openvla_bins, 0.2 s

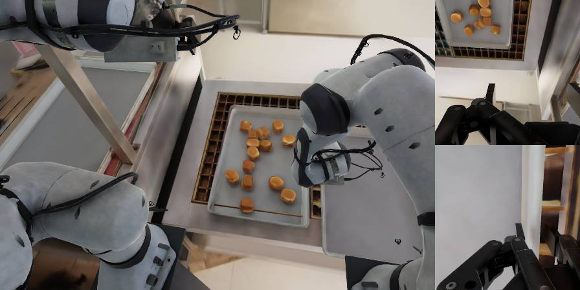R 438 145 1092, 32 57 75, -93 3 37, 30. L -96 -219 608, 21 15 97, -98 -4 22, 82. Camera 719, -10 -56 -82

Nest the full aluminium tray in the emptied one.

126 126 125 128 128 128 86 133 128 150 122 130 129 223
